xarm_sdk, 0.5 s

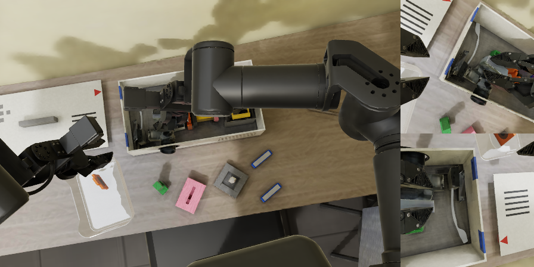R 414 113 88, 3 38 -92, 99 -11 -1, 30. L 339 252 147, 18 -34 -92, -90 -44 -2, 32. Camera 202 34 990, 16 -3 -99, -16 -99 0
right.set_servo_cartesian([414.4, 112.8, 88.4, -179.4, -22.4, 83.2])
right.set_gripper_position(235)
left.set_servo_cartesian([339.3, 252.0, 146.6, -178.9, -22.8, -64.5])
left.set_gripper_position(252)

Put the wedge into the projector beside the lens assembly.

right.set_servo_cartesian([414.5, 92.8, 129.0, -179.8, -22.2, 83.1])
right.set_gripper_position(237)
left.set_servo_cartesian([279.9, 198.2, 135.1, -179.9, -17.0, -58.5])
left.set_gripper_position(254)
